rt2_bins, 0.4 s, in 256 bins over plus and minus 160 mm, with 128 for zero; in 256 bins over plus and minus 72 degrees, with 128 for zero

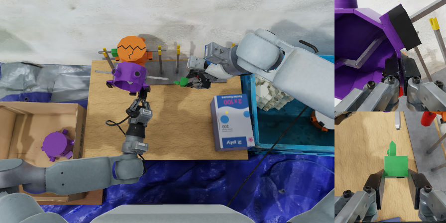R 470 -57 436, 11 51 -85, 99 -14 5, 29. L 473 96 400, 99 -14 5, -10 -88 -46, 4. Camera 143 1 1184, 28 1 -96, 0 -100 -2

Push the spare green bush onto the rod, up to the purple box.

0 128 130 128 127 128 128 255 128 128 128 128 128 128 255
